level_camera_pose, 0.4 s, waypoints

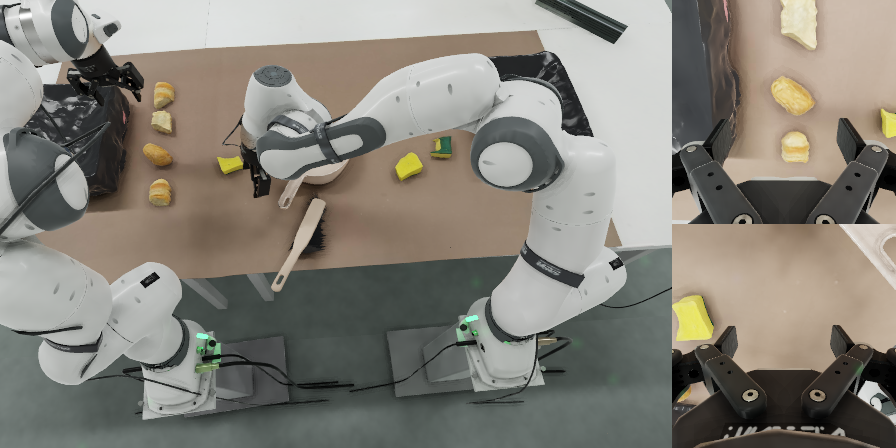R -218 885 515, -28 95 -11, 37 0 -93, 87. L -531 772 679, 0 100 0, 99 0 14, 86. Camera 974, 0 91 41, 100 0 0
R445721379472595489537500407087 L367693420500600500599500514086

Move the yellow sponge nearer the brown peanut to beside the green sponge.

R445723379471595489536500407087
